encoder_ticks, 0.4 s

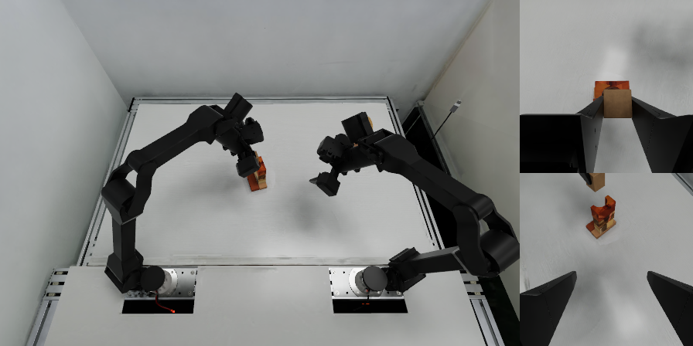R joints -64 83 68 -44 -21 -30, 285 -163 168, 25 54 -81, 90 -43 0, 86. L joints 52 118 108 -56 15 30, 347 37 147, 14 -45 -88, -96 -29 0, 25. Camera -119 10 828, 51 0 -86, 0 -100 0
1320,2997,2823,1545,1811,1702,86,2642,3387,3280,1409,2214,2385,25

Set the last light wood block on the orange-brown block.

1320,2997,2823,1545,1812,1702,86,2622,3447,3302,1453,2203,2363,0
